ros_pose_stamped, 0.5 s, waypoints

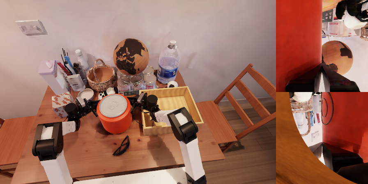R 496 8 145, 50 87 0, -87 50 1, 0. L 491 171 148, 56 -83 -2, 83 56 -1, 0. Camera -61 -31 870, 64 -4 -77, -9 -100 -2
right_pose: {position: {x: 0.4962, y: 0.0075, z: 0.1453}, orientation: {x: -0.351, y: 0.613, z: 0.356, w: 0.612}}
right_gripper: {position: 0.0000}
left_pose: {position: {x: 0.4912, y: 0.1708, z: 0.1477}, orientation: {x: 0.332, y: 0.634, z: -0.331, w: 0.615}}
left_gripper: {position: 0.0000}

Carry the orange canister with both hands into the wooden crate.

right_pose: {position: {x: 0.4794, y: 0.0292, z: 0.1843}, orientation: {x: -0.362, y: 0.582, z: 0.376, w: 0.623}}
left_pose: {position: {x: 0.4742, y: 0.1406, z: 0.1789}, orientation: {x: 0.368, y: 0.603, z: -0.358, w: 0.611}}
